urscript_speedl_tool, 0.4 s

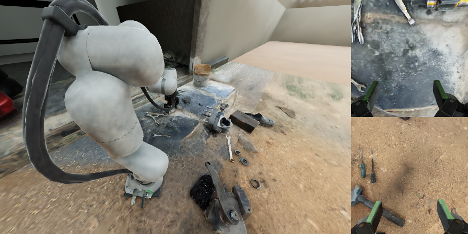R 151 311 -575, 46 89 0, 1 0 -100, 90. L -29 541 648, 2 100 0, 67 -1 74, 91. Camera 714, 0 69 73, 100 0 0

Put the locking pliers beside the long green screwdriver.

speedl(in_tool([0.000, 0.000, 0.000, 0.00, 0.00, 0.00]), a=5) # right
rq_move(1) # right
speedl(in_tool([0.142, -0.044, 0.017, 0.01, 0.00, -0.35]), a=5) # left
rq_move(1) # left
